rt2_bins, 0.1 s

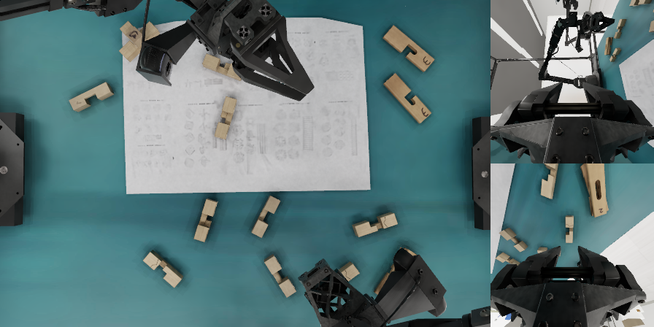R -197 -133 66, 0 -1 -100, -80 -61 1, 39. L 97 -52 232, -71 -70 -1, 2 -1 -100, 47. Camera -4 6 698, 2 0 -100, 1 -100 0

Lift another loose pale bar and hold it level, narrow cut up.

0 128 128 128 128 128 128 97 128 128 128 127 128 128 63
